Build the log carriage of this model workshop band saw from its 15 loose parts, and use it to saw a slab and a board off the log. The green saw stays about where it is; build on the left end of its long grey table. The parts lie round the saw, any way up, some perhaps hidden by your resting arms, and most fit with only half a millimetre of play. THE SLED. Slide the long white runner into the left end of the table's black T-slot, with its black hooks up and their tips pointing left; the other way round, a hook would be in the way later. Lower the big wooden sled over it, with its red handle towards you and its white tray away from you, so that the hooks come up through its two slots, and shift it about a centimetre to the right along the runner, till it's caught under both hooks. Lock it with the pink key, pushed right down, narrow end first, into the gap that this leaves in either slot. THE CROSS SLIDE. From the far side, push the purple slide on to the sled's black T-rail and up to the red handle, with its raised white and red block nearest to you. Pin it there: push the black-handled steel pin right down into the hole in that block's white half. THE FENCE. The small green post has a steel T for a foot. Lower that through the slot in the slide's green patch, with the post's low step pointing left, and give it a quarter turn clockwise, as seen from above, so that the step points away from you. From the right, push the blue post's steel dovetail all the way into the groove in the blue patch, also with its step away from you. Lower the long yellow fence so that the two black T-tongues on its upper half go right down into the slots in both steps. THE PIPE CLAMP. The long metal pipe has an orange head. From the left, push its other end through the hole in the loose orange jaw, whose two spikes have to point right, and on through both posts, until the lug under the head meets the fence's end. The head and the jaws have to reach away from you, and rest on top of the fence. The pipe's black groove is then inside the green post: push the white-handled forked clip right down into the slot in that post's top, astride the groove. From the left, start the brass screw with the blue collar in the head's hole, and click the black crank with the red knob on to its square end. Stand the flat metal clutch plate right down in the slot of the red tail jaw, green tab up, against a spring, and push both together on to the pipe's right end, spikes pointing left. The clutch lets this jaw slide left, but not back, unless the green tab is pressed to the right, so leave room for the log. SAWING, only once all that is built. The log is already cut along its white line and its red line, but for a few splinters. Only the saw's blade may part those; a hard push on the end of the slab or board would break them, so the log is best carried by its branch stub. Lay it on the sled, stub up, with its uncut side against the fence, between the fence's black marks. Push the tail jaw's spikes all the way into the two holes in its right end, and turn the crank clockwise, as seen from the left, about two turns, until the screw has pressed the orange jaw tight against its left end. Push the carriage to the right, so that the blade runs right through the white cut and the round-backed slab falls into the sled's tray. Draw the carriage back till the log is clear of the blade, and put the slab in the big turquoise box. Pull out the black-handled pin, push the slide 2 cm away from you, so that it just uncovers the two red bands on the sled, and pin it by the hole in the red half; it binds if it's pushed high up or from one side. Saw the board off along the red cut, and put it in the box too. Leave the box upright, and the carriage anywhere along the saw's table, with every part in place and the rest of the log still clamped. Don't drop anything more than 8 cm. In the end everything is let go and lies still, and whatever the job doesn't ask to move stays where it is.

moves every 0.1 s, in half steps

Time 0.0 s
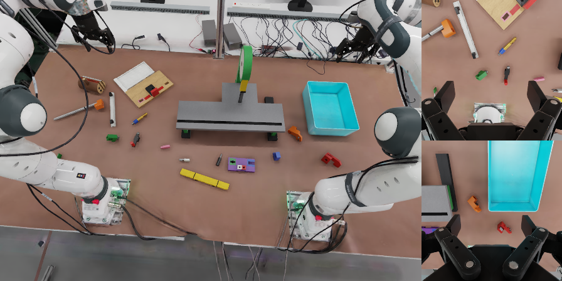C567 R651677417501600492600499497088e634615304 L385675426497599490600503495087e373613315

L494514502500498500460
L488526507500498500460
L475554513502496500460
L463576520504492500463
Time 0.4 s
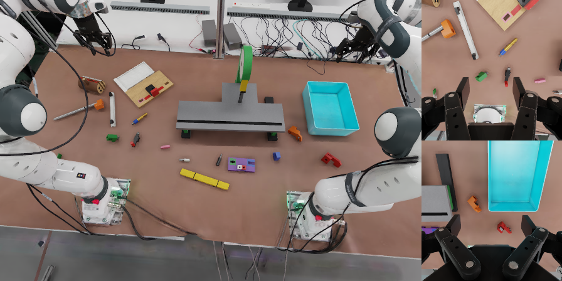C567 R651677417501600492600499497088e634615304 L384679427497599490600503496051e373613315

L447604527504490500479
L437624529504488500487
L429640532506488500500
L427648532506488500500
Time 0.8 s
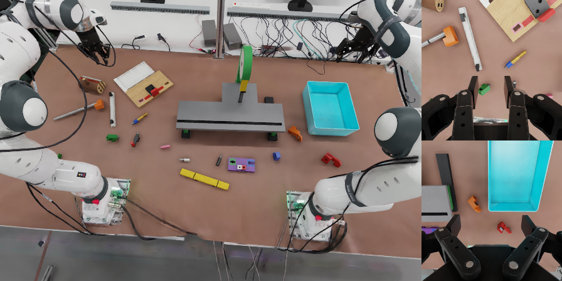C567 R651677417501600492600499497088e634615304 L375697432497600492600503502034e371614318

L427650532506488500500
L427648532506488498500
L430646534506488498500
L430646536506488498500
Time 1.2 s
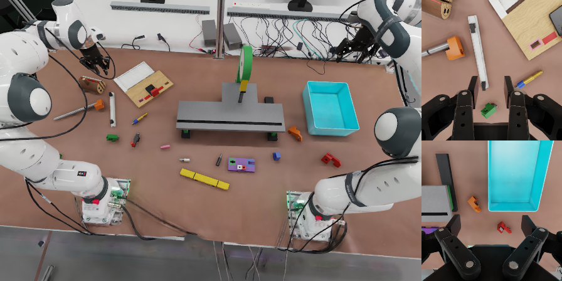C567 R651677417501600492600499497088e634615304 L364721437497600495599503510034e370616326

L436644535506488496500
L440644537504488496500
L448636535504490496500
L452626532504492496500
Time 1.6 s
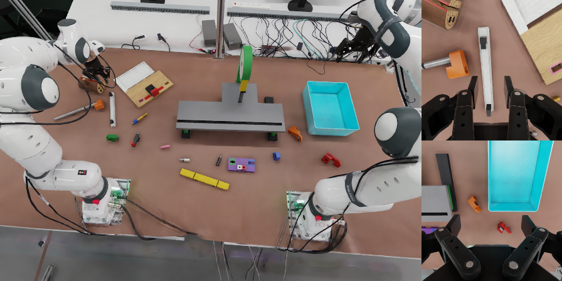C567 R651677417501600492600499497088e634615304 L354743441498600497598502517034e369621337

L459614528506494496500
L465602526506494496500
L473586521506496496500
L481574517504498496500
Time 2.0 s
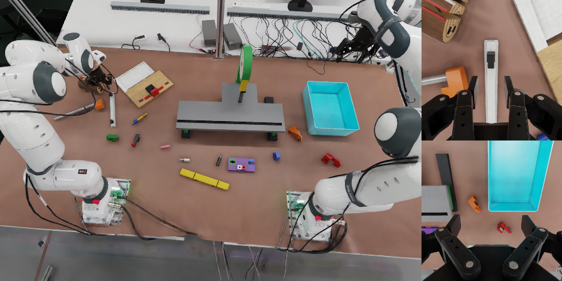C567 R651677417501600492600499497088e634615304 L349759444499600498598501522034e367627346

L487560515
L493548512
L497534514
L499524514
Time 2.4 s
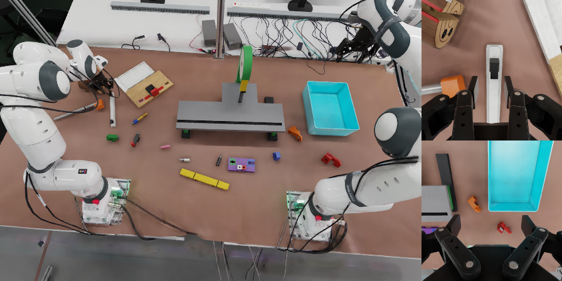C567 R651677417501600492600499497088e634615304 L348768443499600498597501523034e367631350

L499512514
L499504514
L499498514
L499496514
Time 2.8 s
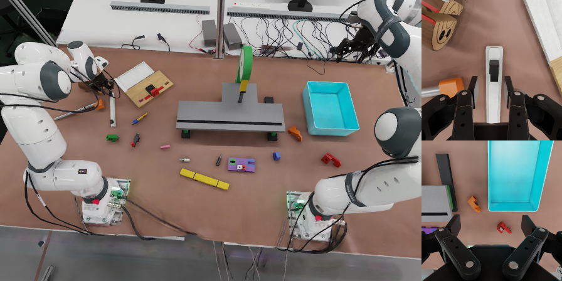C567 R651677417501600492600499497088e634615304 L348769444500600499597501522034e367631351

L499498512
L499500510
L500500510
L500500508
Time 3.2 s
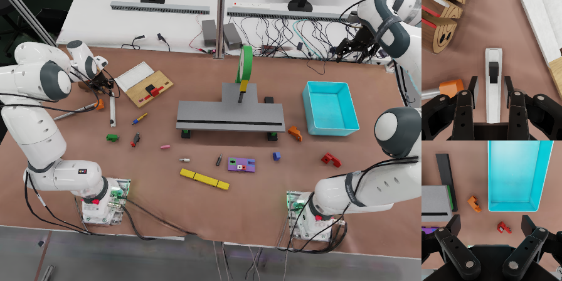C567 R651677417501600492600499497088e634615304 L348768445500600499598500522034e367631351

L500502506
L500502504
hold
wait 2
L500504502
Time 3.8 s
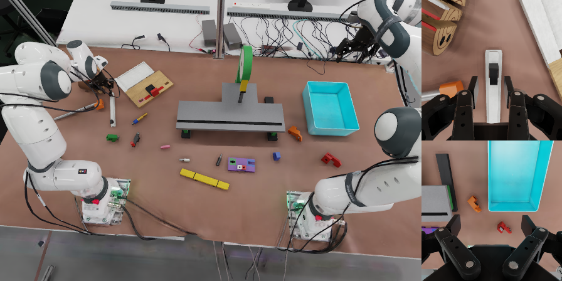C567 R651677417501600492600499497088e634615304 L348768445500600500598500521034e367632351

L502508502
L502510502
L504512502
L502512502
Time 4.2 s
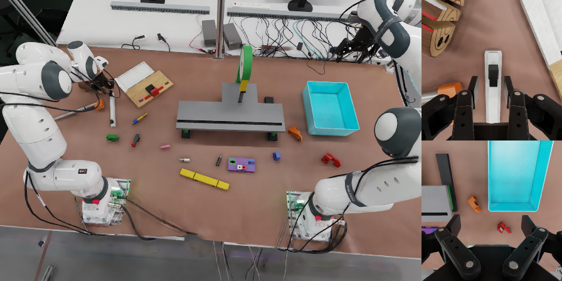C567 R651677417501600492600499497088e634615304 L348770445501600499598500521034e366632352

L502512502
L502516502
L502520502
L502522502
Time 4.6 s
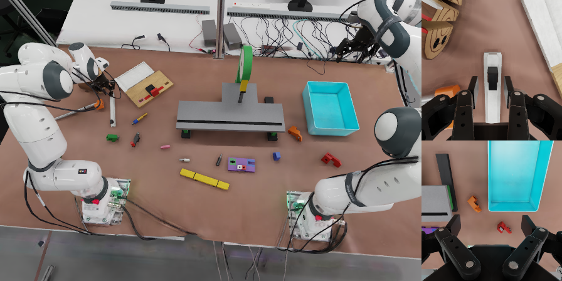C567 R651677417501600492600499497088e634615304 L348772445501600499598500521034e366634353

L500522502
L500518502
L500516502
L500514502
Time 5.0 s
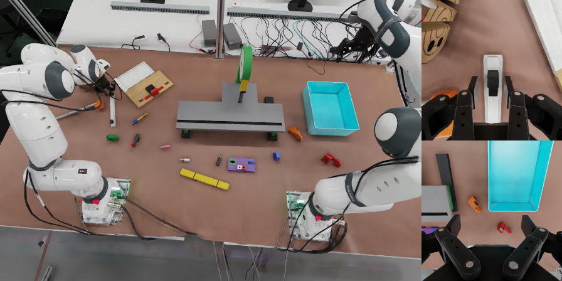C567 R651677417501600492600499497088e634615304 L348775445501600499598500521034e366635355

L502512502
L502512502
L502508502
hold
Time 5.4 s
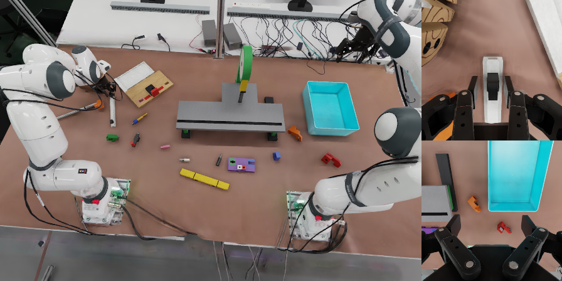C567 R651677417501600492600499497088e634615304 L348777445501600499598500521034e366636356

hold
hold
hold
hold
L500498498500498500466
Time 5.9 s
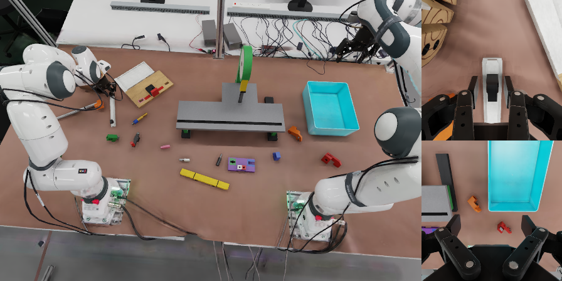C567 R651677417501600492600499497088e634615304 L349777446501600500598499521034e366636356

L500498498500498500466
L500498498500500500467
L500498498500500500483
L500498498500500500485
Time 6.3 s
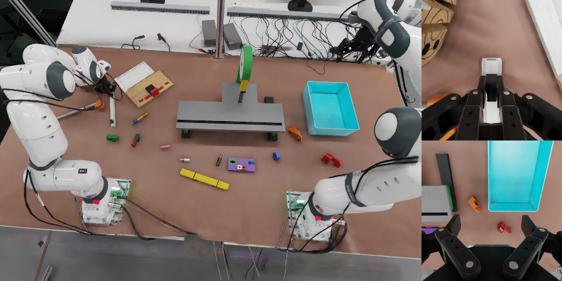C567 R651677417501600492600499497088e634615304 L348777446501600500598499522015e366636356

L500498498500500500486
L500498498500500500486
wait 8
L500482498
L500466498
L504446496500502500490
L508428492500506500490
L521414477498518500490
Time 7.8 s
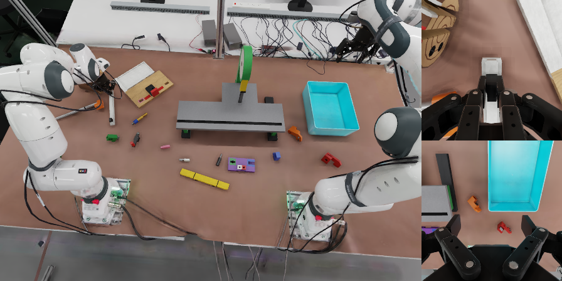C567 R651677417501600492600499497088e634615304 L349772447501600501598499520015e366634353

L536408464498528500490
L563404441498542502490
L582404418496552504490
L605406397496562504490
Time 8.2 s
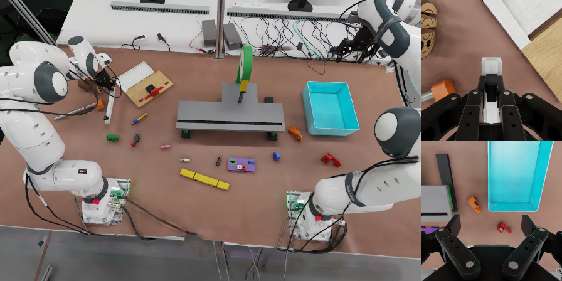C567 R651677417501600492600499497088e634615304 L358760444503600501600497499015e368627345

L618406384496568506490
L626410376498572506490
L626414374498572506490
L624418374498572506490
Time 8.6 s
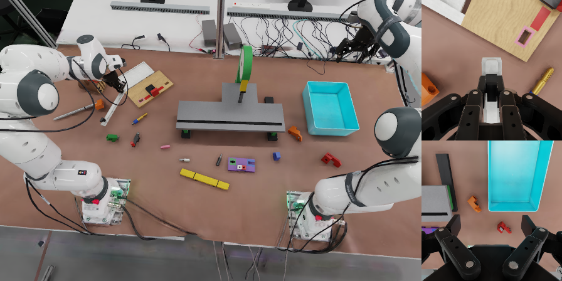C567 R651677417501600492600499497088e634615304 L379748430503600500593497464015e372618330

L620422374500574506490
L618426378500574508490
L618430380500574508490
L618438382500572506490
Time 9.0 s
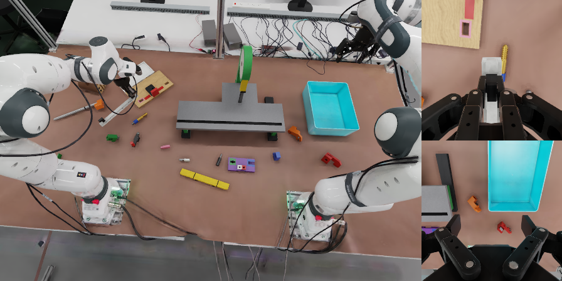C567 R651677417501600492600499497088e634615304 L400738415502600499572498431015e375613314

L616444386502570506490
L609456392502564504490
L603466397500560502490
L593484405500554502490
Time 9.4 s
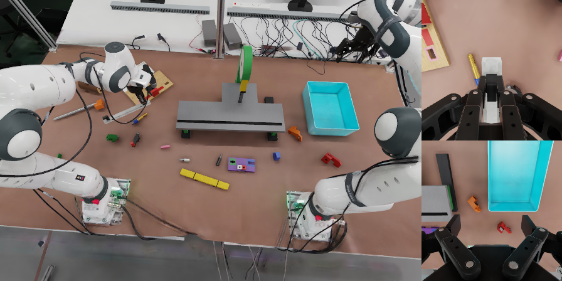C567 R651677417501600492600499497088e634615304 L419733402501600500544500410015e376611304

L586498414500550502490
L584516422500550502490
L588530427500552502490
L585542442500548500490
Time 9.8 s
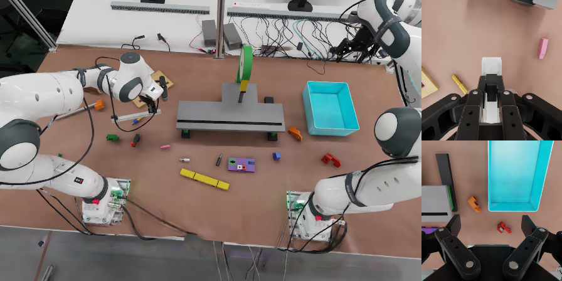C567 R651677417501600492600499497088e634615304 L434735391500600500518500402015e378611301

L584552454500546500490
L571556472498536500490
L559558485498528500490
L548554496498518500490
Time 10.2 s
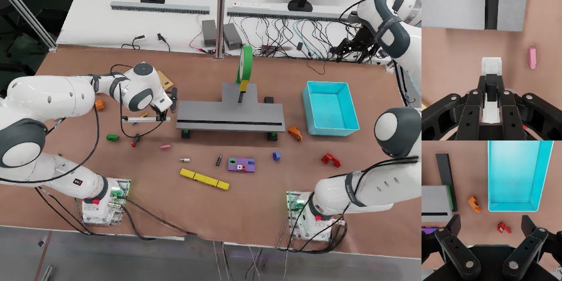C567 R651677417501600492600499497088e634615304 L444742385500600500500500400015e381612305

L542546504500510500490
L534534508
L529524511
L519514511
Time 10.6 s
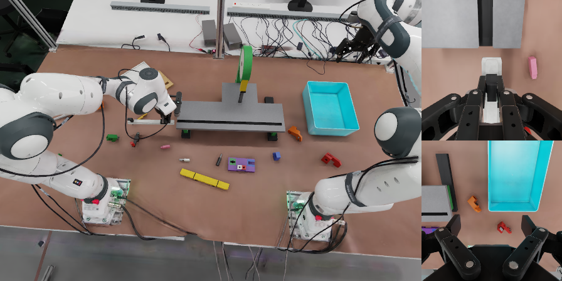C567 R651677417501600492600499497088e634615304 L448747384502600499497499400015e383613310

L513506511
L508504510
L506502510
L506502508
L506502508
L506502508
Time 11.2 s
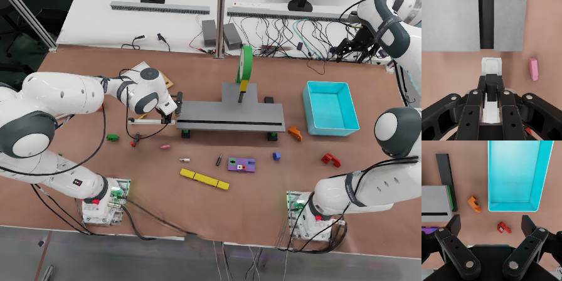C567 R651677417501600492600499497088e634615304 L449747384502600499496499400015e384613311

L506502508
L506504506
L504504504
L502504504
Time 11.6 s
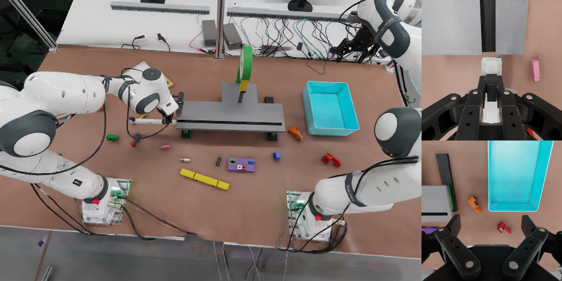C567 R651677417501600492600499497088e634615304 L450748385501600500496500400015e384613311

L498502504
L496500504
L496500502
L496500502
L496500502
L496500502
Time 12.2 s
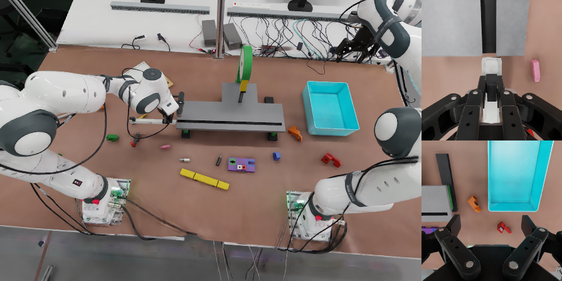C567 R651677417501600492600499497088e634615304 L450748385501600500496500400015e384613312

L496500502
L496500502
hold
hold
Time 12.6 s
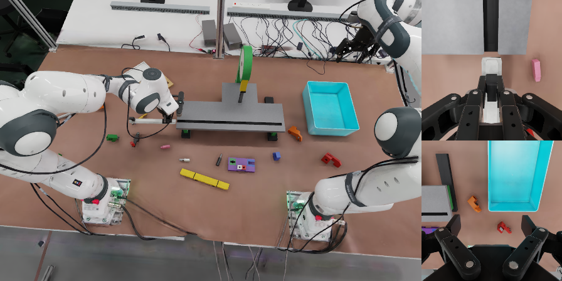C567 R651677417501600492600499497088e634615304 L450748386500600500497500400015e384614312

hold
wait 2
L504500500498500502490
L508500502498502504490
L508500502
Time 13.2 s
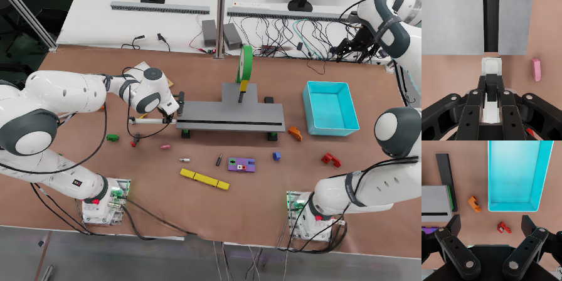C567 R651677417501600492600499497088e634615304 L450748386499600500496500400015e385614312

L508500502
L504500500
hold
hold
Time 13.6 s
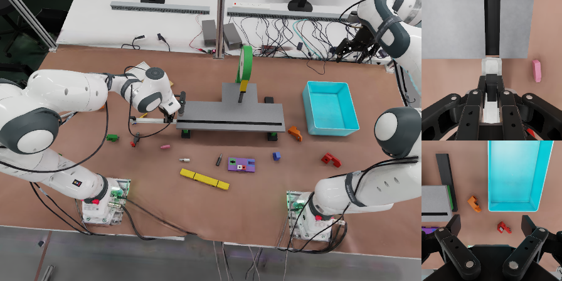C567 R651677417501600492600499497088e634615304 L451748386499600499496499400015e385614313

hold
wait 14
L504500498
L508500500
L512500499
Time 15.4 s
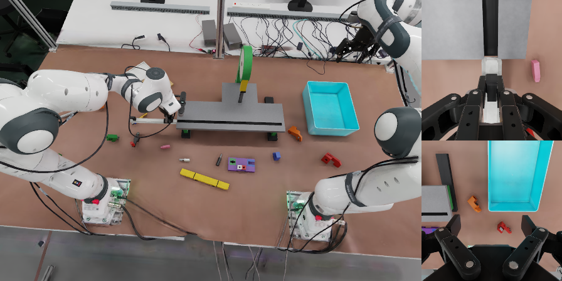C567 R651677417501600492600499497088e634615304 L451748386499600499495499400015e385614313

L514500499
L516500501
L520502501
L520502501
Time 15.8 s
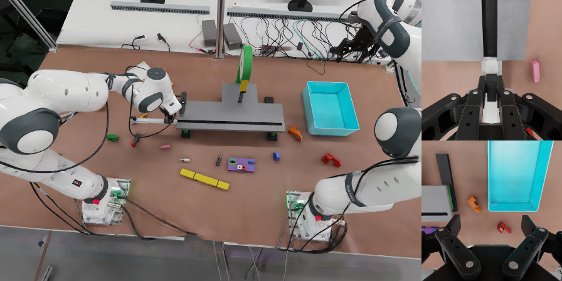C567 R651677417501600492600499497088e634615304 L452747385498600499495499400015e385614313

L520502501
L520502501
L520502501
L520502501
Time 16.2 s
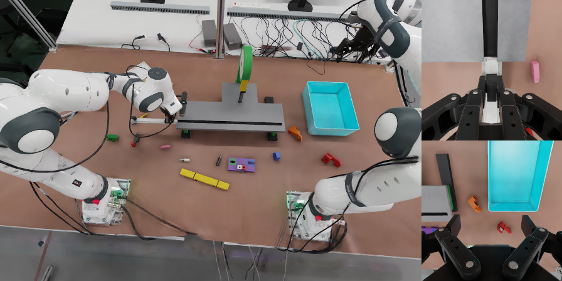C567 R651677417501600492600499497088e634615304 L452748386498600499496499400015e386614314

L516502501
L512500499
L504500500
hold
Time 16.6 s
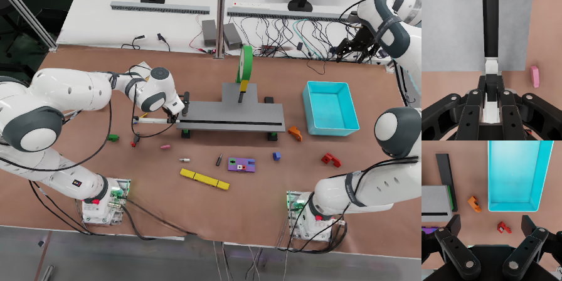C567 R651677417501600492600499497088e634615304 L455748386498600499496499400015e387615315

L492500500
L492500500
L492500500
L492500500
L492500500
L492500500
L492500500
L492500500
L500500500
L510500500
L518500499
L526500499
L534500498
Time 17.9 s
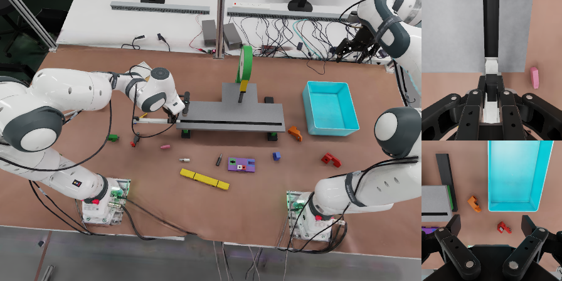C567 R651677417501600492600499497088e634615304 L456748385499600499496499400015e387615315

L542500500
L546500500
L548500500
L548500500
